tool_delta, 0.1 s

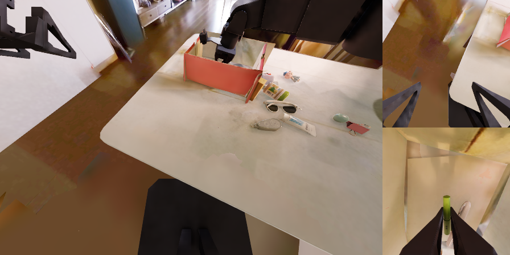R 118 296 471, -17 99 4, 20 0 98, 14. L -308 132 259, 0 86 51, 100 0 1, 99. Base. Camera 328, 1 87 50, 100 -1 0

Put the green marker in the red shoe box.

R500498505501500500513 L500500500
